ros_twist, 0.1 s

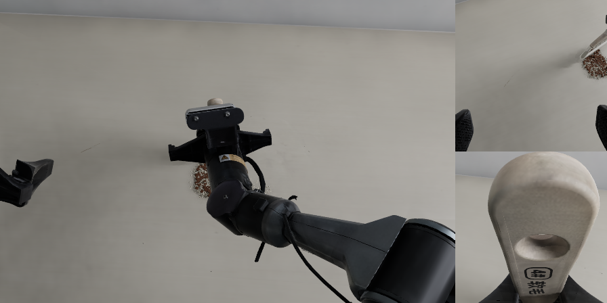R 382 31 158, 86 19 -46, 22 -98 0, 19. L 236 285 304, 62 -24 -74, -37 -93 0, 99. Camera -9 -11 835, 44 2 -90, 5 -100 0

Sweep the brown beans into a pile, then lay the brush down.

right_twist: {linear: {x: 0.006, y: -0.018, z: 0.004}, angular: {x: 0.12, y: 0.03, z: 0.06}}
right_gripper: {position: 0.000}
left_twist: {linear: {x: 0.000, y: 0.000, z: 0.000}, angular: {x: 0.00, y: 0.00, z: 0.00}}
left_gripper: {position: 0.099}
